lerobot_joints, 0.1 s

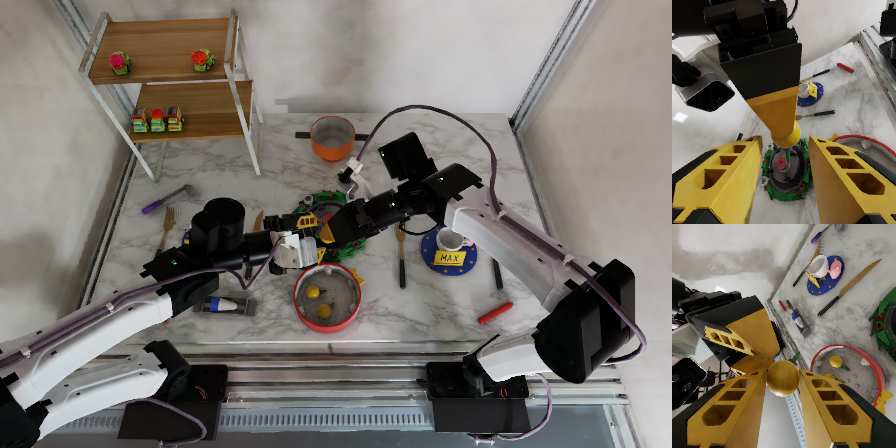R joints 34 85 72 -44 -53 10, 219 -9 251, -14 85 -50, 55 -35 -75, 29. L joints -41 59 39 1 24 46, 211 16 252, 35 -89 -31, -82 -13 -56, 41. Camera -109 -6 850, 50 -1 -86, -1 -100 1
{"right_j1.pos": 33.6, "right_j2.pos": 84.6, "right_j3.pos": 71.6, "right_j4.pos": -44.0, "right_j5.pos": -52.7, "right_j6.pos": 10.0, "right_grip.pos": 31, "left_j1.pos": -41.0, "left_j2.pos": 59.5, "left_j3.pos": 38.7, "left_j4.pos": 0.8, "left_j5.pos": 24.1, "left_j6.pos": 45.7, "left_grip.pos": 44}

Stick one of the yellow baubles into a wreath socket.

{"right_j1.pos": 33.4, "right_j2.pos": 84.8, "right_j3.pos": 71.7, "right_j4.pos": -44.0, "right_j5.pos": -52.9, "right_j6.pos": 9.8, "right_grip.pos": 24, "left_j1.pos": -38.6, "left_j2.pos": 55.2, "left_j3.pos": 37.6, "left_j4.pos": -3.6, "left_j5.pos": 27.4, "left_j6.pos": 47.5, "left_grip.pos": 45}
